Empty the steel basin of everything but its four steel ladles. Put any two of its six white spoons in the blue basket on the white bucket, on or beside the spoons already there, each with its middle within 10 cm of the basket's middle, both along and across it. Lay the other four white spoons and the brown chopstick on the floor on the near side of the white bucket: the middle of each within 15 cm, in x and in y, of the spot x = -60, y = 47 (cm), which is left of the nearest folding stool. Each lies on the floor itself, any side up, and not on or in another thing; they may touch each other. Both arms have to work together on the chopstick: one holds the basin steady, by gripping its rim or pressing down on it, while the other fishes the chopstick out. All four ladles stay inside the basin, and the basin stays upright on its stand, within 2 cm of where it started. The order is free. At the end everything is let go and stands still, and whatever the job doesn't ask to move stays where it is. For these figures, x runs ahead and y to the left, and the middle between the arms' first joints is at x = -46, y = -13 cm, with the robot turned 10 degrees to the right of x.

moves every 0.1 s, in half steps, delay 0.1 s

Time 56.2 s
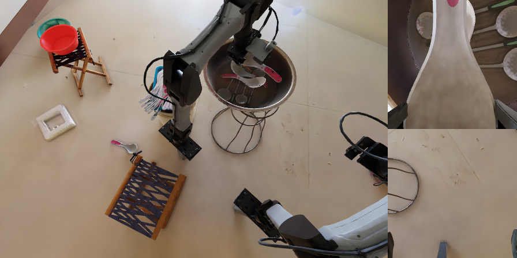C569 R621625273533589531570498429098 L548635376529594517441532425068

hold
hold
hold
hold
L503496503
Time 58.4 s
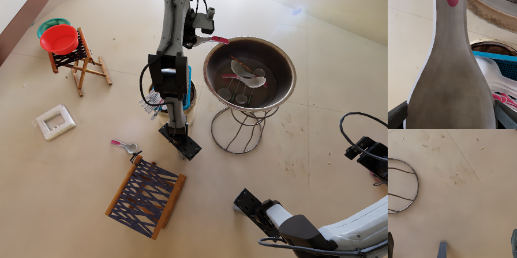C569 R621625273533589531570498429098 L489635399512596526512524404068

L347530490495442493490
L348532487498444494490
L351536477498442494490
L350540471498442494490
L354544459497442493490
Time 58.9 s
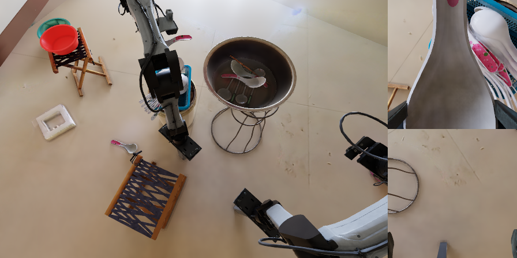C569 R621625273533589531570498429098 L456641394504597524552519417068

L357548451497442493490
L362554438497440493490
L365556430497440493490
L372564425499440492490
L375574423501440493490
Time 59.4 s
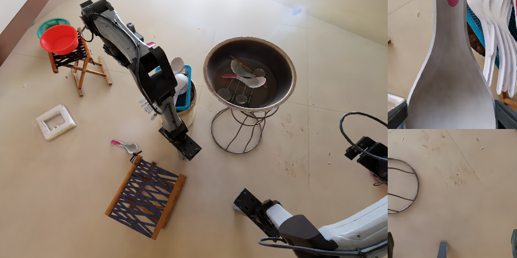C569 R621625273533589531570498429098 L429649382498598522580515442068

L386594427503438492490
L392606431503438492490
L400620441504436494490
L403628446506436498490
L411638449506436499490
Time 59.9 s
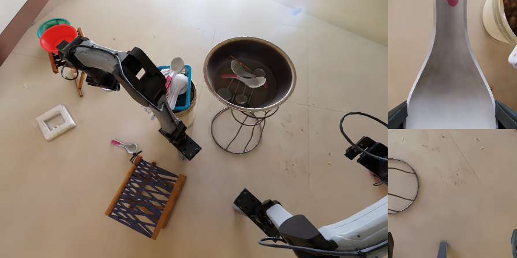C569 R621625273533589531570498429098 L407671363496598518599507485068

L413642450507434501490
L417646453507434501490
L420648456508432503490
L427652462506432504490
L435656465506430504490
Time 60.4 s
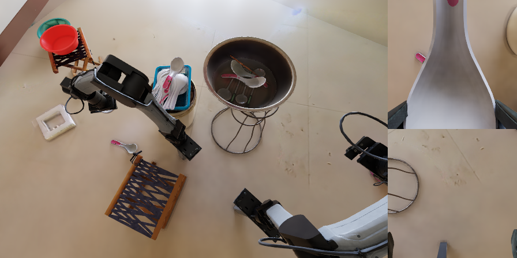C569 R621625273533589531570498429098 L396698354494598517597502522068

L447660473505428507490
L457664477505424507490
L476666489503424507490
L485664500503424507490
L498662510504426509490
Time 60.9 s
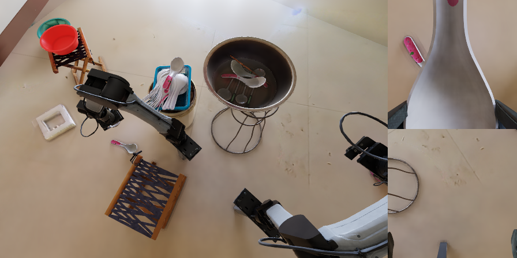C569 R621625273533589531570498429098 L391732350491598515579498561068

L508658518505428511490
L512656523505436511490
L509654522503442512490
L496632515503454512490
L481610512502462514490
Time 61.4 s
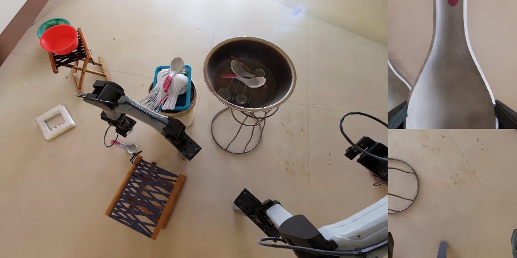C569 R621625273533589531570498429098 L400770354489599511549495587068

L475576507502474514490
L477558501499482513490
L488542497498488510490
L495534493495492509490
L501526491493496505490
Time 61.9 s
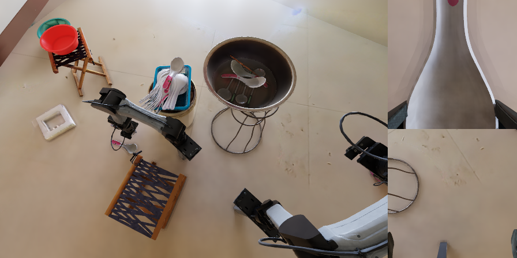C569 R621625273533589531570498429098 L396782356483598513538495592068

L502522490493498505490
L502516490493498505490
L504512489493498503490
L506508489494500502490
L506508489494500502490
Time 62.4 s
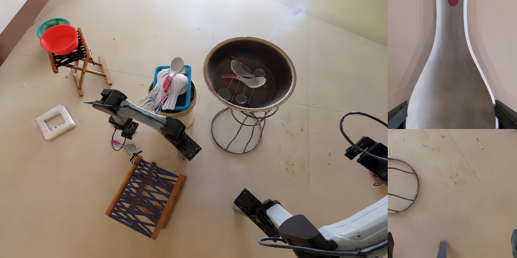C569 R621625273533589531570498429098 L396784356482598513538495593068

L508508488494500502490
L508508488494500502490
L508506488494500501490
L510506489
L509504492
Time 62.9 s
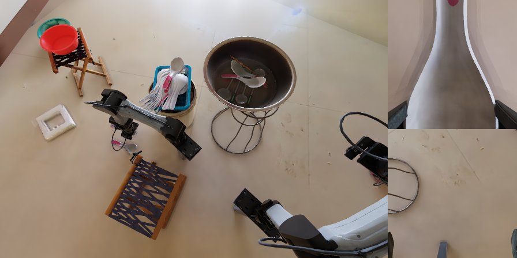C569 R621625273533589531570498429098 L396784355481597511537497593068

L507502495
L504502498
hold
hold
L501500502500500500517
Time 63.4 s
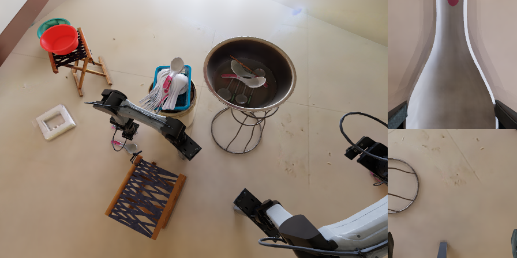C569 R621625273533589531570498429098 L396785354481598510537498593068

L498500501500500500517
L500500500500500500514
hold
hold
hold
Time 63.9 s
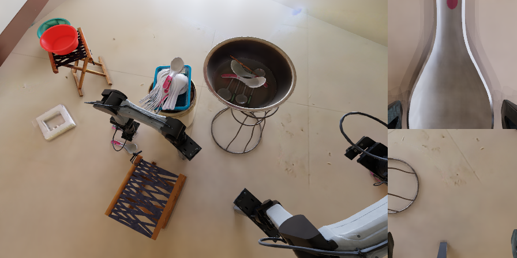C569 R621625273533589531570498429098 L397785355481598510537498593084

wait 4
L494474502
L491450504
L483420507
L464390518
L443358518504510509460
L442344512504518509460
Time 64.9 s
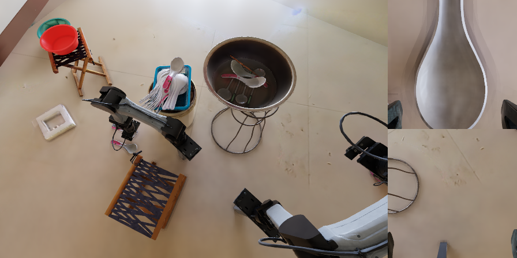C569 R621625273533589531570498429098 L397774354483598509538498592066

L453334492501536508469
L462330477501550506490
L474324470500560504495
L483322475501568502500
L498320490501574502500
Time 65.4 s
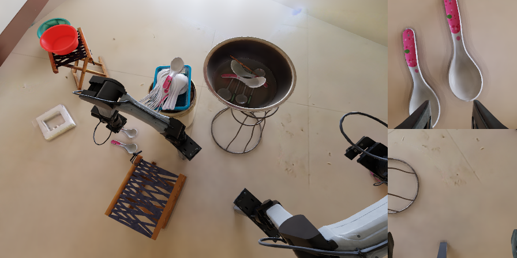C569 R621625273533589531570498429098 L388746351479597512557502582035

L515320500500578500500
L535324511502580499500
L545324520501580497500
L555324531504578498500
L559322540506576499500
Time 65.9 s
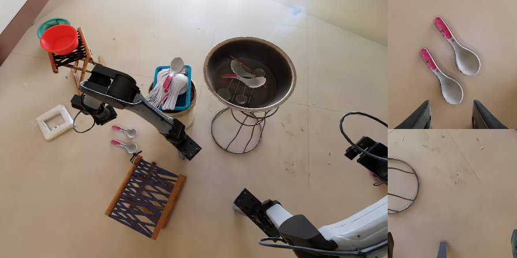C569 R621625273533589531570498429098 L389711351484597519589506546035

L572326552506574499500
L586332563508574499500
L597338569508574499500
L605342568507574497500
L613350569507572497500
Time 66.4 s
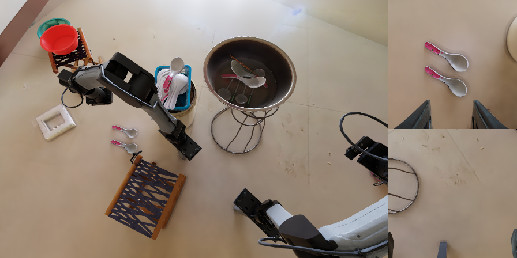C569 R621625273533589531570498429098 L399681363491596526600509502035

L619356573507572497500
L633374576509572496500
L641386581509572496500
L652410580509570496500
L657426582511566495500
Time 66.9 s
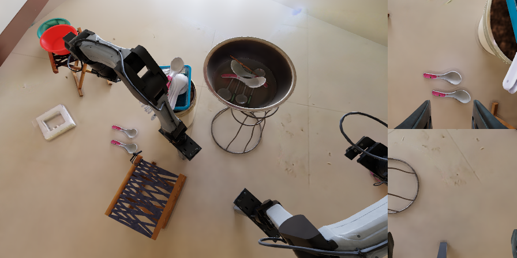C569 R621625273533589531570498429098 L417663379501596528592510461035

L662438574513564494500
L662438567514562496500
R487504521501500502460 L662434557516560497500
R475508543502502504460 L665432549518560497500
R462514564503504507475 L669432534517560495500
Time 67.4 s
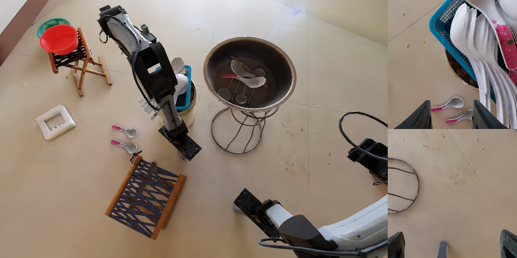C569 R620625275532589531571499430069 L447657395514595526566510426035

R460520574504508509500 L671432522517560493500
R463522575504514509500 L671434507516560491500
R466524578502516510500 L672434495516560491500
R468524577504518509500 L671434478513560490500
R470522576504518509500 L672434469513560490500
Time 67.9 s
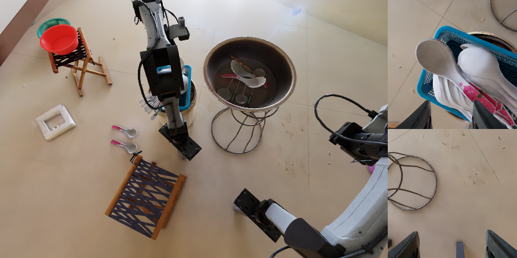C569 R608629292525591534573505432055 L484651401526594521526514405035

R470520578505518507500 L670440466512560488500
R467518580505516507500 L670448464512560486500
R468514583505516507500 L669456468509560485500
R468508583507516506500 L668466475506560484500
R469504585509516505500 L669480482503558486500
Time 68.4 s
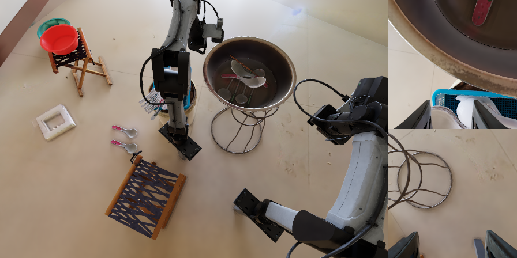C569 R599634307520592533570510429055 L518644398535592514485520403035

R467506584509516505500 L668492484500558485500
R466508587509514505500 L654494484501554487500
R466508587509514505500 L640490486500552485500
R469508579508514503500 L608486484499542487500
R474506572508512503500 L587484484497534488500
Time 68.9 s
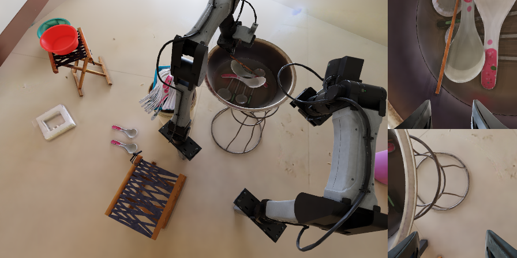C569 R590637323516593534566516427055 L549647399541591502453523415035

R483502555507512501500 L559484479496526491500
R487500547506510499500 L545484478496520491500
R496498530504508498500 L527484477494514492500
R500496520504506498500 L515482480494510492500
R505496511503506497500 L509482481494506492500
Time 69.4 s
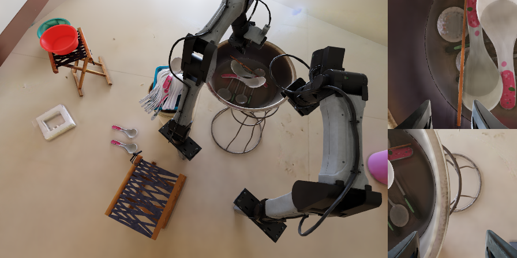C569 R586638330515592536563519425055 L556647398541591498444524421035

R506498508503504497500 L507482482494504492500
R506498508 L508482483494504492500
R505498507 L508482483494504492500
R504498505 L507484486494504492500
R504500505 L504488489496502495500
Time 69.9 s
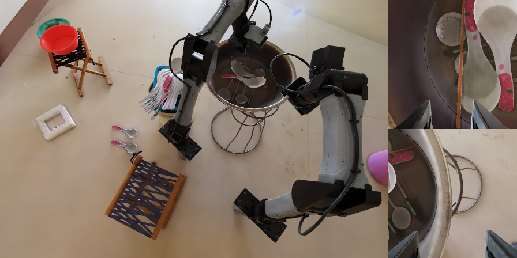C569 R587638331516592537562520424055 L557646397544590496443524421035

R502500504 L502494495
hold
hold
hold
L501504502
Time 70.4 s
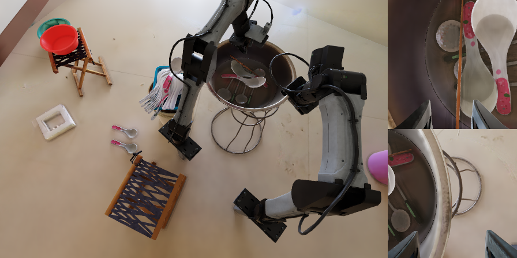C569 R587638331517592537562519424055 L557645396545589494443523421035

L501504502
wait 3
R500520511 L505520502504500509491
R500538524 L510538502506498519491
R502562536 L518566501509496535495
R504584540496498502500 L519592505510492548500
R508580534 L515604509508490549500
R510564528 L507602517509490542500
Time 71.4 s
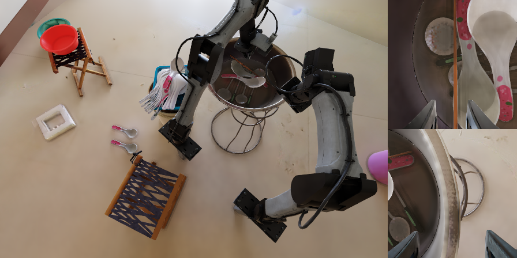C569 R588646336516592536563519424055 L562655394531595494438515423027

R509544520 L498578520510490528500
R509534516 L493562518508490518500
R507530510 L492548517505492511500
R506530504 L497542512504494509500
R504526500 L498534510503496507500
